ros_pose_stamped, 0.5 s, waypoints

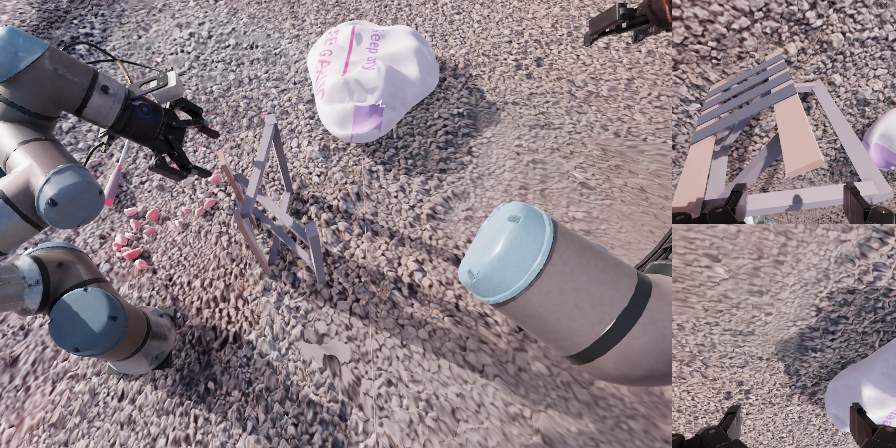R 374 -533 425, 49 2 -87, 1 100 3, 88. L 263 225 331, 0 -62 -79, 97 -20 16, 77. Camera -188 24 894, 45 -3 -89, -10 -100 -2
right_pose: {position: {x: 0.3744, y: -0.5330, z: 0.4247}, orientation: {x: 0.009, y: 0.968, z: 0.012, w: 0.251}}
right_gripper: {position: 0.0876}
left_pose: {position: {x: 0.2628, y: 0.2250, z: 0.3312}, orientation: {x: 0.750, y: 0.575, z: -0.197, w: 0.261}}
left_gripper: {position: 0.0771}

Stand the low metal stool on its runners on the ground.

right_pose: {position: {x: 0.3744, y: -0.5330, z: 0.4248}, orientation: {x: 0.009, y: 0.968, z: 0.012, w: 0.251}}
left_pose: {position: {x: 0.2718, y: 0.2483, z: 0.3133}, orientation: {x: 0.564, y: 0.732, z: -0.235, w: 0.301}}
left_gripper: {position: 0.0777}
